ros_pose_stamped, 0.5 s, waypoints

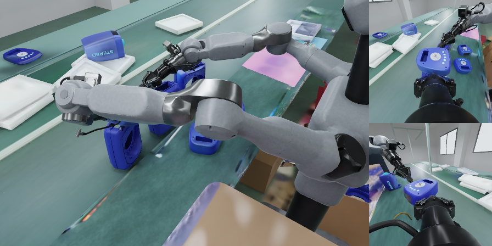R 723 165 268, 36 83 -42, 90 -43 -8, 0. L 674 321 270, 30 -60 -74, -89 -46 1, 0. Camera 43 823 888, 43 -64 -64, -83 -56 1
right_pose: {position: {x: 0.7226, y: 0.1655, z: 0.2679}, orientation: {x: -0.723, y: -0.433, z: -0.437, w: 0.315}}
right_gripper: {position: 0.0000}
left_pose: {position: {x: 0.6738, y: 0.3207, z: 0.2696}, orientation: {x: 0.799, y: -0.482, z: 0.305, w: 0.191}}
left_gripper: {position: 0.0000}

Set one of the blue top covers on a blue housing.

right_pose: {position: {x: 0.7224, y: 0.1715, z: 0.2610}, orientation: {x: -0.718, y: -0.436, z: -0.441, w: 0.317}}
left_pose: {position: {x: 0.6799, y: 0.3165, z: 0.2648}, orientation: {x: 0.795, y: -0.487, z: 0.308, w: 0.189}}
